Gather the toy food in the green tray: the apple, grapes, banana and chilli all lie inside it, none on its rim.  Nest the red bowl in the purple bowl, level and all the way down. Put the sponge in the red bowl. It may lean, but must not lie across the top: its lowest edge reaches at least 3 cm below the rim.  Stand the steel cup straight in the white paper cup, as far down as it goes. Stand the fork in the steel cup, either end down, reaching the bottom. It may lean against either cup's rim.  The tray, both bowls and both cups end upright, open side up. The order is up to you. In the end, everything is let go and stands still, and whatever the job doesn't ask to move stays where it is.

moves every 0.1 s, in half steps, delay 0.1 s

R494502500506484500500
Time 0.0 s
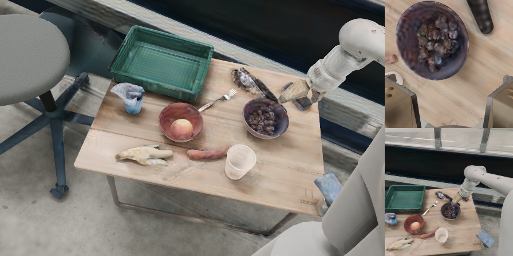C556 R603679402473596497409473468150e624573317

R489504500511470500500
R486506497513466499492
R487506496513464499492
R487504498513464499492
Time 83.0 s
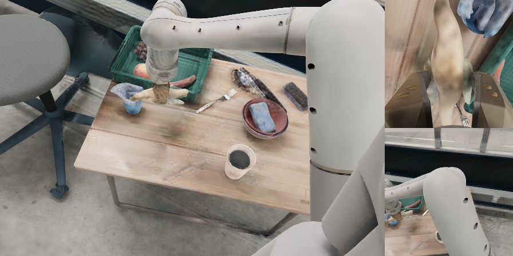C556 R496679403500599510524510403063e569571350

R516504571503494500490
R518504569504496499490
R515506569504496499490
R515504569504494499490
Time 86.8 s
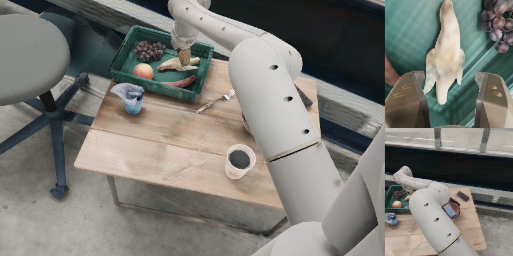C556 R511699469497597525545523414084e554610370

R501498499
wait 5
R510478490494498503500
R517458480489496506500
R533452471489496508492
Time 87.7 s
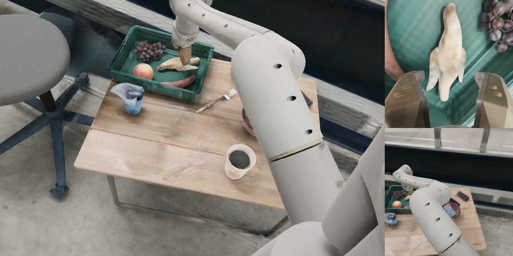C556 R512696467495598521545521413084e556608370

R543464461486494511492
R554478452484494513490
R556486454484496513494
R554492450481494513491
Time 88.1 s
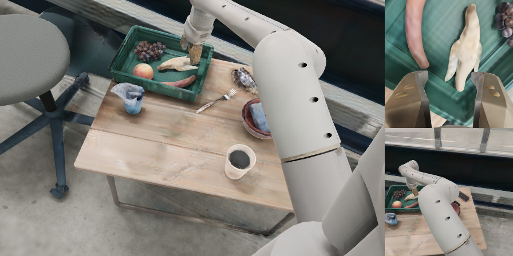C556 R520690458487599511547516413073e566603367

R553494451481494513493
R556498451483494514490
R556500451481492515493
R557504450481494515491
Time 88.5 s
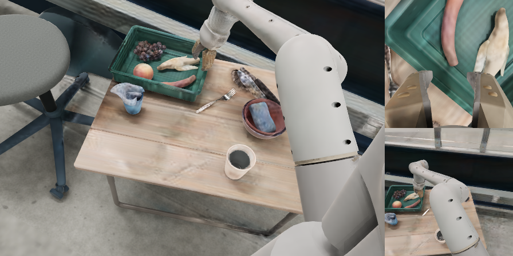C556 R530689448477597496551509414062e577603364

R554510452483494514494
R556512451481494513491e540504489
R553516451483494514494e535506490
R538514474491498506500
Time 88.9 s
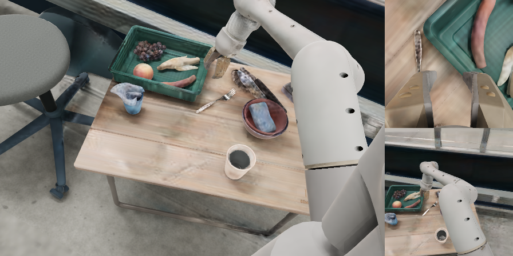C556 R539689438467593483555504416051e586605362

R533518476493498504495
R529518472491496506495
R533522471490498507500
R519514482493498504500
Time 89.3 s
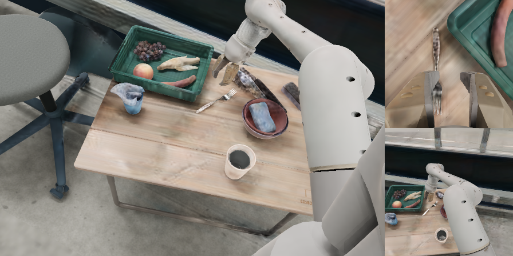C556 R546692432463590477556502417045e590606361

R511518489e499498501
R507520493497498503500e497496503
R511520492
R507518493
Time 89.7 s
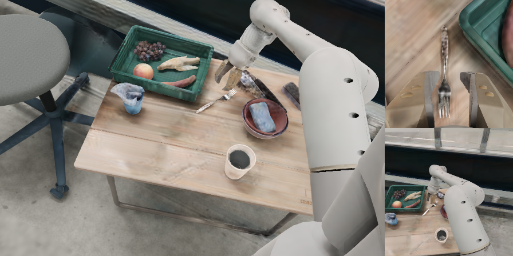C556 R548695430461588474557500418045e592607360

R506516494499500501500
R506514497
R504514496
R504512496499498501500e493498504
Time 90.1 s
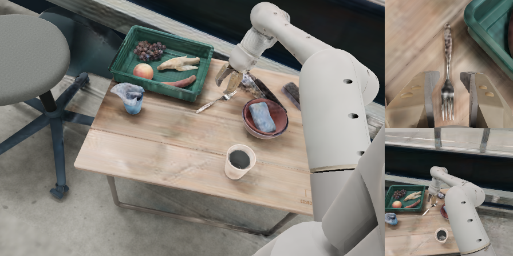C556 R549698429461588473557500418045e592608360

R504512496e491498506
R504510499
R499506499
R500504500
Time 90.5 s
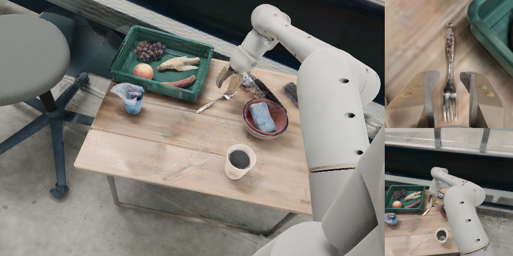C556 R550699428460587472557500418045e592607361

hold
hold
hold
hold
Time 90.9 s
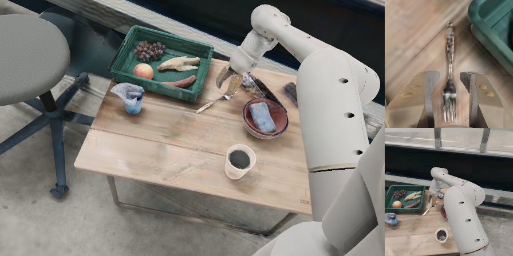C556 R550699428460587472558500418045e592608361

R500524500
R500546500499500501500
R500558497
R501556499
R501538499
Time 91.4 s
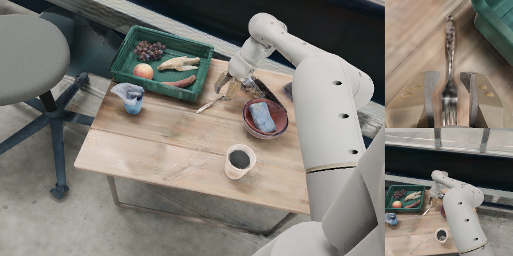C556 R550708428460587471558500418045e591612362

R500522500
R501508501
hold
R501500501500500500460
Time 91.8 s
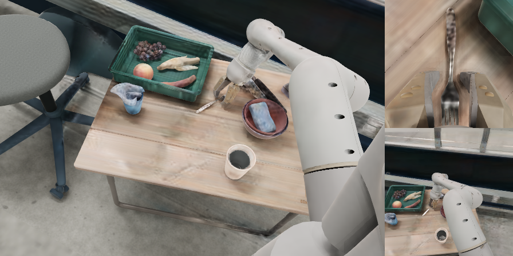C556 R550712428460587471558500418045e591615363

R501498501500500500460
R501500501500500500469
R500500500500500500489
R500500500500500500491
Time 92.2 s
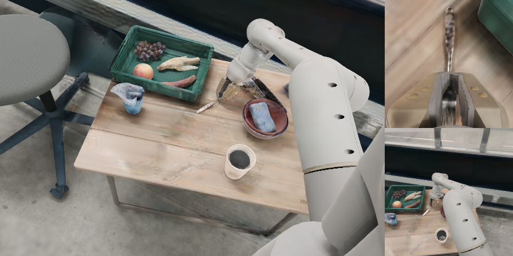C556 R550712428460587471558500418010e591615363

R500498500500500500491
R500498500500500500491
R500478500
R500458500
R500440503e494456494
R501436501e493452493
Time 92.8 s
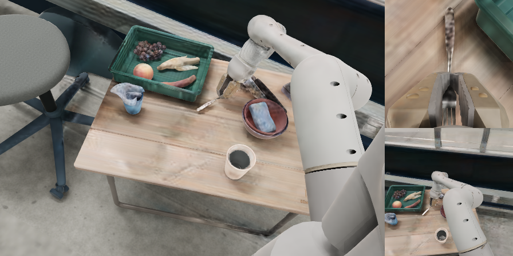C556 R550707428460587471558499418010e591612362

R501460504
R499484501
hold
hold
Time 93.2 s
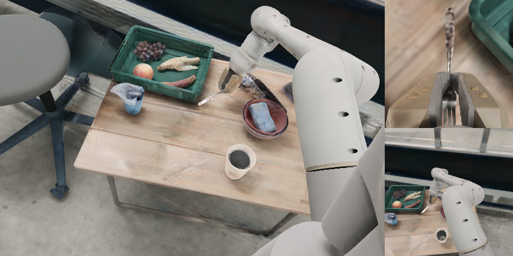C556 R550701428460587471558500418010e590606361

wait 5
R501478493504500493491
R503454486510500487491
R504436476514500483491
R510436465516500482491
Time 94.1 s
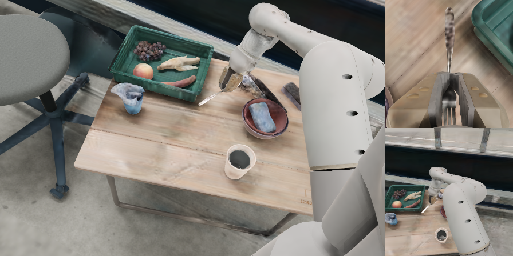C556 R550696426466590475557499418010e591598358

R510440456516498479491
R510444453517498478491
R509448449519498476491
R509450446519498476491
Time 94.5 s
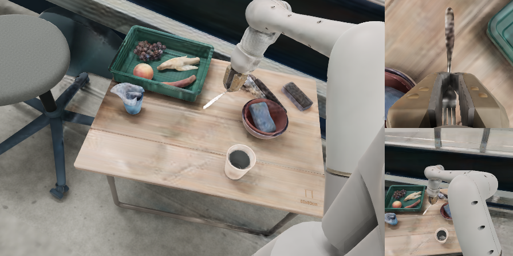C556 R553686417481597485557499418010e593578347

R508452445519498476491
R505456445519498476491
R506458443520498475491
R506458443521498473491
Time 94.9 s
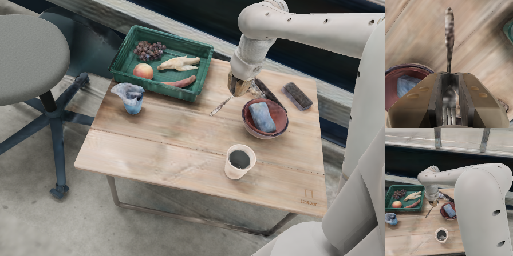C556 R555679405499600498556499417010e592562334

R506458443520496472491
R503458443519496473491
R503460443519496473491
R505460445520496475491
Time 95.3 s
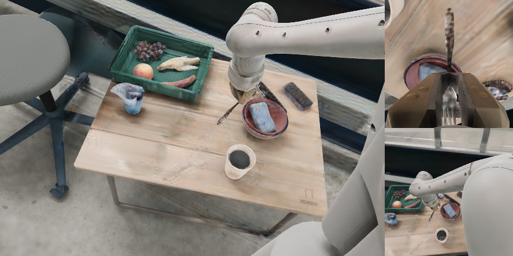C556 R558671394519598512556499417010e590551322

R505460445520496475491
R506460443519498473491
R506462443517498475491
R503462443519496476491
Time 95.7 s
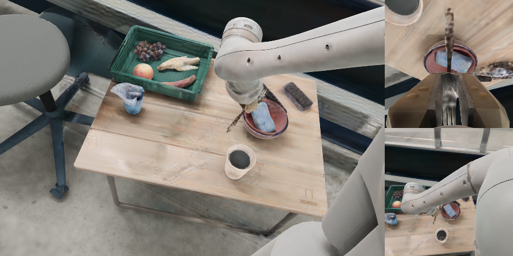C556 R560664382537590524556499417010e588544313

R503464443517496478491
R503468443514496478491
R502482467509496486491
R500488472507496490491
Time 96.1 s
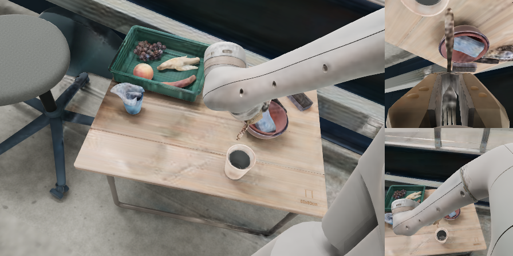C556 R562658371549580534557499418010e586540307

R505490465509500489491
R503490463509498489491
R500492477506498492492
R500502483503498494491
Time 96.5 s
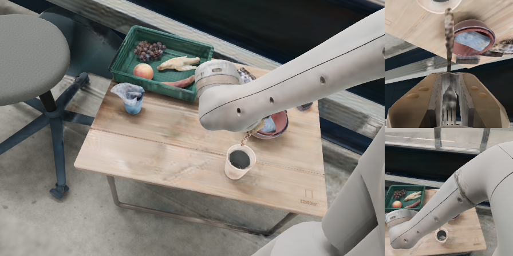C556 R563656365555574538557500418010e585539305

R500512486501498496491
R502514487501498496491
R500512489501500496491
R500508492
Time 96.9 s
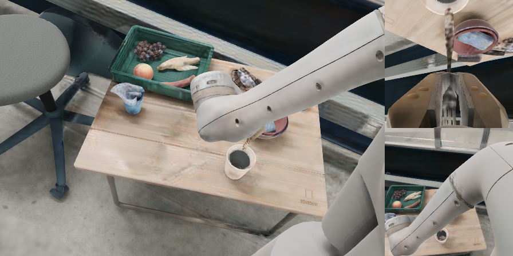C556 R564657362557572540557500418010e584540306

R500510492501498499491
R500510492503498497491
R500510492
R499506496
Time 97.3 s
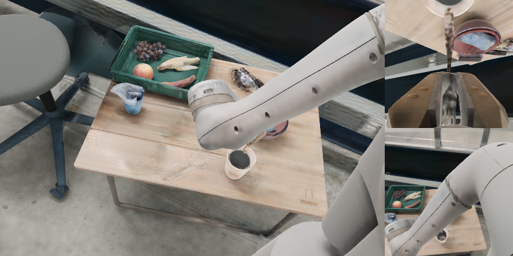C556 R564659360558571541557500418010e583540307

hold
Re490496504
Re490496504
R497498503
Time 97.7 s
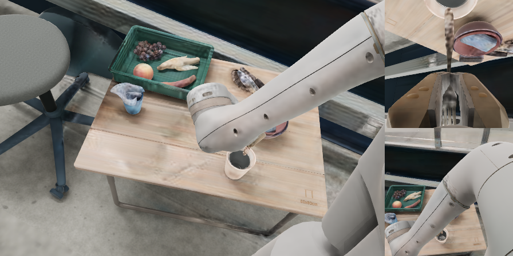C556 R564660360558571541558500418010e582540307

hold
hold
hold
hold
hold
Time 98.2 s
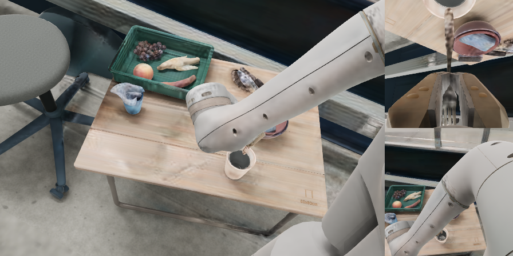C556 R564659360558570541558500418010e581540307

hold
R499518499
R499538499
R497550497499500499491
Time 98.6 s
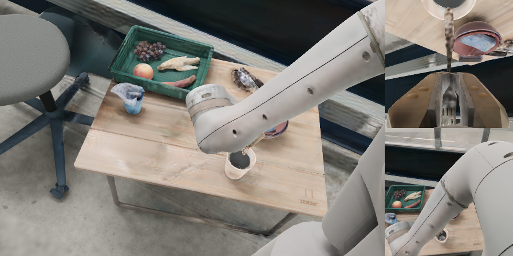C556 R564662360558570541557501418010e580540309

R497552497
R496552496
R496552496
R496552496
